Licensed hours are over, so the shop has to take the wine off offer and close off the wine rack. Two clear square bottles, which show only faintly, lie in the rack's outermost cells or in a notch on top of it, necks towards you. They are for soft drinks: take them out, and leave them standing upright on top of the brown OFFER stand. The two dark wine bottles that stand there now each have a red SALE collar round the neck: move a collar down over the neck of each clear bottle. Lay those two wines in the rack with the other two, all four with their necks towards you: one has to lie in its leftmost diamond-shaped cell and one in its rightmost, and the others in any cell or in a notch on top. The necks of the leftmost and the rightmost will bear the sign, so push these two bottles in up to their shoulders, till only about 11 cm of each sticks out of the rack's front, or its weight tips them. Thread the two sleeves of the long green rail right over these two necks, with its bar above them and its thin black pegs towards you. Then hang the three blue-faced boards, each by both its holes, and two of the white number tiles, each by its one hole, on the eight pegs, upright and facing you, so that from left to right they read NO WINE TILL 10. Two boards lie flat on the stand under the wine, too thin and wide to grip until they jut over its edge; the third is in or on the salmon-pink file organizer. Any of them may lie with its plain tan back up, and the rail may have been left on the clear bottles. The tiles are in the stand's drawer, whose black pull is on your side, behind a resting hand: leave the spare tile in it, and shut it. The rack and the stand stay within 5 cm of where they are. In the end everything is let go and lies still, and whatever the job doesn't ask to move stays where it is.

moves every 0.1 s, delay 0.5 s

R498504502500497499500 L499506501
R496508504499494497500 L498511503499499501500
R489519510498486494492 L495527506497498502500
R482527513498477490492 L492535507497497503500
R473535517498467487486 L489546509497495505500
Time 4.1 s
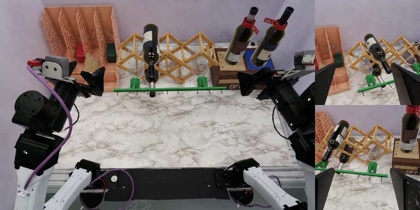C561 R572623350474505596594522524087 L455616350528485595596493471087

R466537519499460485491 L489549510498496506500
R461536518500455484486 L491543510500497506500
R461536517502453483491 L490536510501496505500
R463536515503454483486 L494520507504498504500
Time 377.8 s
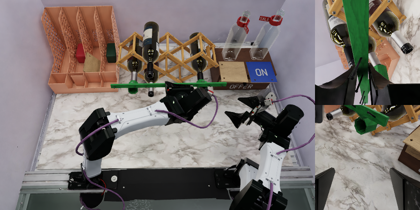C561 R578686357430507571571500570086 L515680377494537593500593463016

L496499493
L496500493
L496499493
L497499493
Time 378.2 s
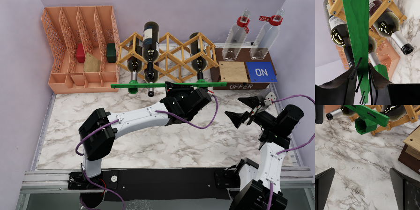C561 R578686357430507571571500570086 L515680377494537593500593463016

L497499493
L497499493
L497499493
L497499493
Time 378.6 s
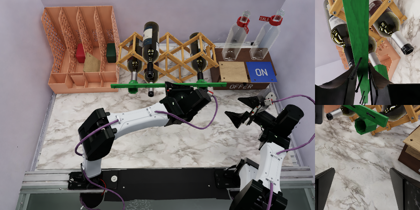C561 R578686357430507571571500570086 L515680377494536593500593464016

L497500494
L497500496
L498500499
L498500500
L498500500
L498500500
L498500500
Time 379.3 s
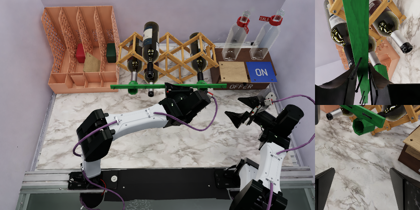C561 R578686357430507571571500570086 L515679375496536593500593464016

L498500500
L498500500
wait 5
L500504498501500502490
L500506497503500503490
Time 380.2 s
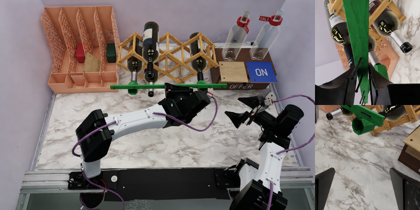C561 R578686357430507571571500570086 L515679375496536593501593464016

L500508496507499503490
L501508496510499502490
L502508497512499502490
L502508499513499503490
L503507501514499503490
L503507502514500503490
L504506506513500503490
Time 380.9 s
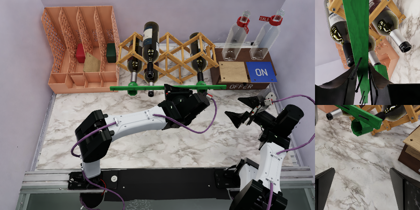C561 R578686357430507571571500570086 L514681374496533594501595467016

L505505510511500503490
L505503511509500502490
L504504511507499501490
L502504509505498500490
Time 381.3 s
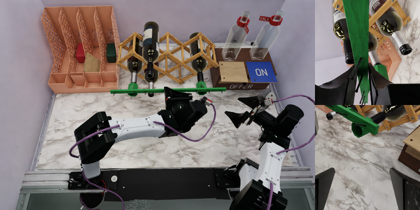C561 R578686357430507571571500570086 L514683372495521598502598480016

L502503508504498500490
L502503506503498501490
L502503505
L502503505
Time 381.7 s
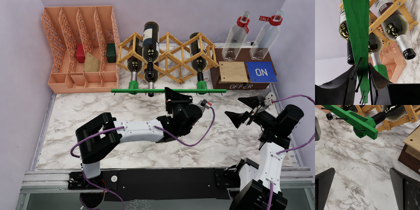C561 R578686357430507571571500570086 L515683373497513599500599487016

L502503505
L502503505
L501503505
L501503505
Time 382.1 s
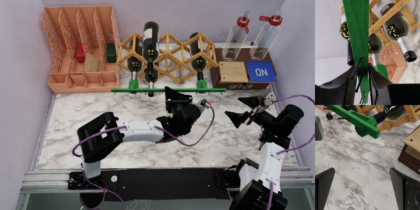C561 R578686357430507571571500570086 L515683374497511599500599489016

L501501503
L501501502
L501501502
L501501502
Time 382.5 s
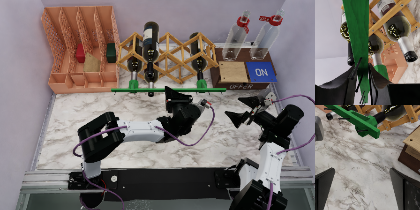C561 R578686357430507571571500570086 L515683374496510599500599490016

L501501502
L501501502
L501501502
L501501502
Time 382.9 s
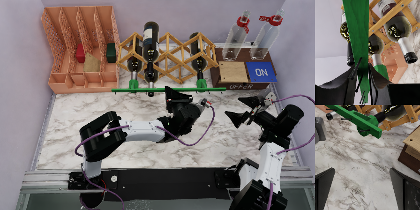C561 R578686357430507571571500570086 L515683375495510599500600490016

hold
hold
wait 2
L502501504499502500490
L502501508499503499490
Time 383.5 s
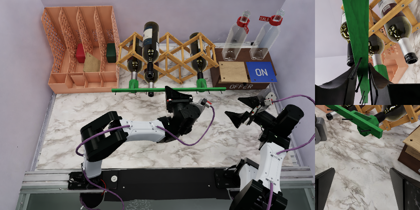C561 R578686357430507571571500570086 L515684375495509599500600491016

L502501513500503499490
L503500516500503499490
L504500518501503499490
L504500519501503499490
L504500519501503499490
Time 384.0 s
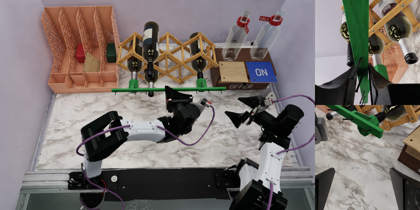C561 R578686357430507571571500570086 L515684376495509599500600491016

L504500518501503499490
L503500515
L503500511
L503500508
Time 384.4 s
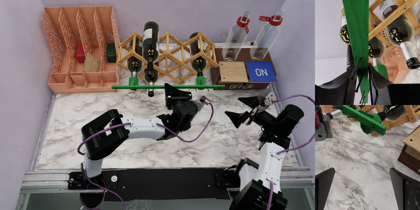C561 R578686357430507571571500570086 L515684380496508600500600492016

L503500506
L501501505500501499490
L500502503500500500490
L500502503500500500525
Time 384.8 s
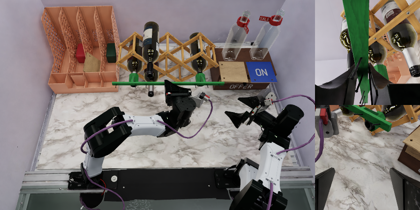C561 R578686357430507571571500570086 L515684383496507600499600493016

L500502503500500500525
L501502503499500500523
L502500502
L503498500
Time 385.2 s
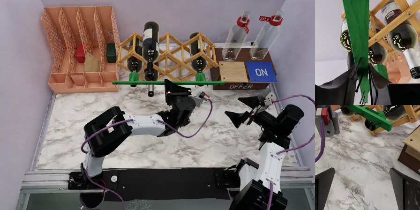C561 R578686357430507571571500570086 L515684384496507600499600493016

L503498500
L503498500
L503498500
L503498500
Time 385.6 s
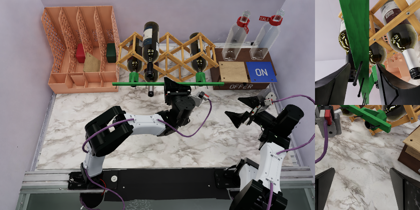C561 R578686357430507571571500570086 L514685385495507600498600493040

L503498500
L503498500
L503498500
L502499500
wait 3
R504502503502501497500 L499494491501502498500
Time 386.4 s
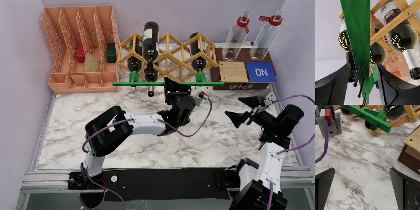C561 R578686357430507571571500570086 L515685385495507600499600493040

R508503505504501494500 L497490483502502497500
R520506510510504485492 L497491470501502498500
R529509515514506477492 L496492459
R537514518518507471487 L495489456501500495500
R539517519519507467492 L490490459501497493500
R541518519521508465488 L468484470500496482508
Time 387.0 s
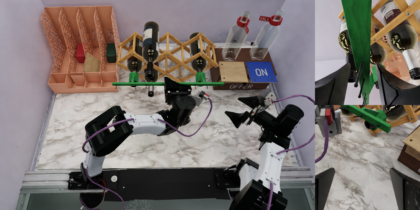C561 R579686357430507571571498570086 L515685385495507600499600492040

R542516520522508463492 L448478478499497473508
R543514521524508461488 L433471482498499464512
R543515521524508460492 L431464485499500457507
R543518520524508461488 L435469487498502455511
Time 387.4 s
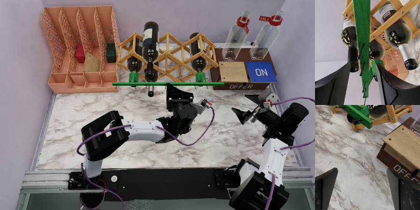C561 R589688362438510577573471562072 L517683373501507600502600493040

R543517519524509461492 L441479488497504458507
R543513520525509460488 L445488488496506461512
R542508520526509459492 L447490488495507462508
R540503519526509459488 L448491487495508462512
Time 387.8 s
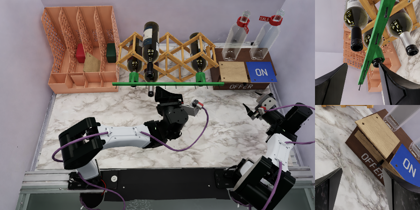C561 R602692369448513585562438548058 L501673367501507600532595493053

R539499517526509460493 L450490487495509462507
R531494512523508464492 L453494487495510464511
R525490508521506469500 L458498488494512465507
R515484505516504476500 L468500490493513469509
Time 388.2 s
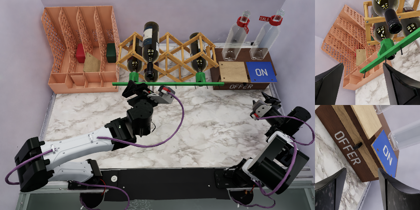C561 R616701377461512591538412527044 L478659364505503600575566494068

R509484503513503483500 L477499491493514471505
R504485501508502488500 L491496491494516475505
R502491500505502493500 L502498493495517480500
R502495500503502496500 L512500494496516486500
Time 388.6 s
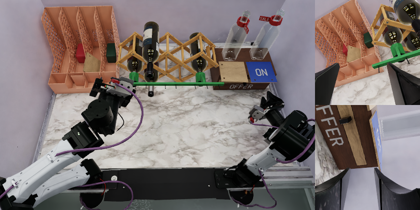C561 R625705381469506595515402512035 L459651361506498600593535495079

R502497500502501498500 L516500494498514491500
L517498495500511495500
L512497496501508498500
L508495497502505499500
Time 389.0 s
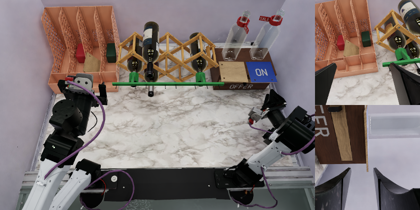C561 R627702381470501595502400502035 L445648359507500600599507493085

L505495498502504500500
R500502499 L503495499502502500500
L503495499502502500500
L502495499
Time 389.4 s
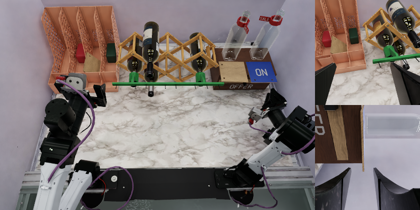C561 R628701382470500596500400500035 L448649358516501599599500484085

L502495499
L502494499503501501500
L502494499503501501500
L501494499
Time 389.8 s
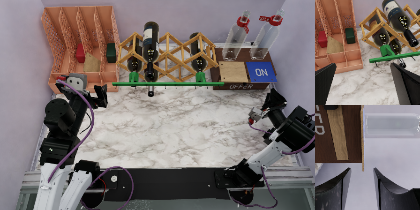C561 R628701382470500596500400500035 L449650358518502598598500482085

L500494499
L500494499
R499502499 L502494499
R499502499 L502494499
R499502499 L501494499
R499502499 L500494500
R499502499 L500494499
R499502499 L501494499
R499502499 L501494499
L501494499
L502494499
L501494499
L501495499
L500495500
L502495500
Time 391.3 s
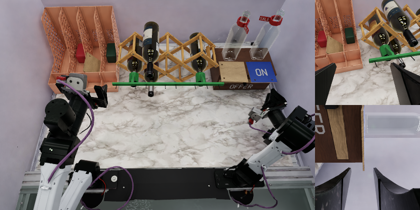C561 R628701381471500596500400500035 L449650358518502598598500482085

L502495500
L501495500
R497504507499501501500 L500495500
R495509513497501502500 L501495500
R491508524498501502500 L502495500
R488505533 L501495500
R491501536 L500495500
R496497535501503498500 L500495500
R499496531501503498500 L502495500
R499497528500503499500 L502495500
R499497522 L502495500
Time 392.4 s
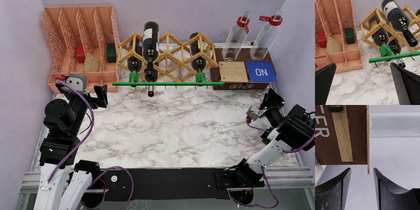C561 R625704385471502596503400503035 L449649357518502598598500482085

R500497517 L500495500
R501498511 L500495500
R501497509 L500495500
R501491507502500498500 L501495500
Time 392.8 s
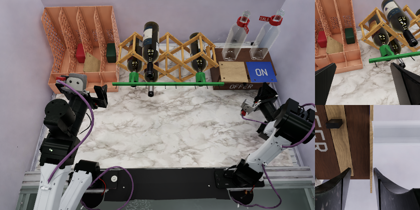C561 R623704394472502596502400503035 L449649357518502598598500482085

R501485506504499497500 L501495500
R501484506504499497465 L501496500
R501485506504499497465 L501496500
R499485506504499497478 L501495500
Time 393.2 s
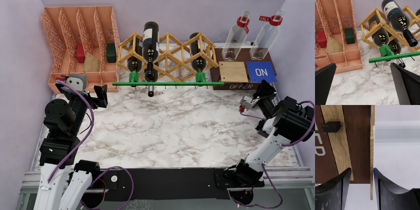C561 R623705396474502596503400503035 L449649357518502598598500482085

R499489506502499498493 L500496500
R498491506501499499494 L500496501
R499492506501499499494 L501496501
R499492506 L501496500
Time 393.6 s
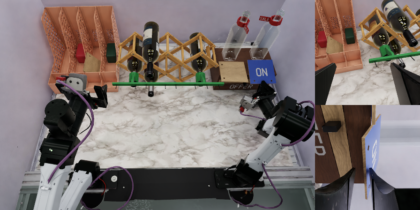C561 R623703396474501597501400501007 L449649357518501598598500482085

R500492505 L501496500
R500492505 L500496501
R500492505 L501496501
R499492506 L501496500
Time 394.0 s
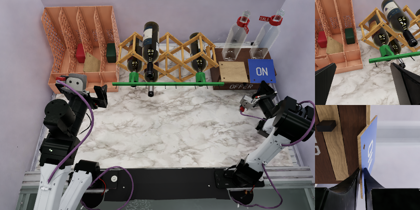C561 R623703396474500597500400500006 L449649357518501598598500482085

R499492506 L502496500
R499493505 L502496500
R499495504 L501496501
R499495503 L500496501
R499496503 L500496501
R499496503 L501496501
R499496503 L501496501
R499496503 L501496501
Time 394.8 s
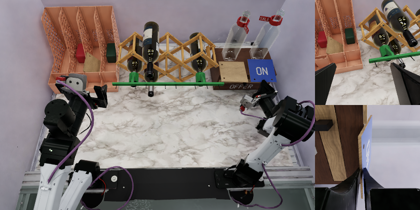C561 R623702397474500597500400500005 L449649357518501598598500482085

R499496503 L500496501
R499496503 L501496501
R499496503 L501496501
R499496503 L501496500
R499498503 L501496501
R498501502 L501496501
R498501501 L501496500
R498501501 L501496501
R498501501 L502496500
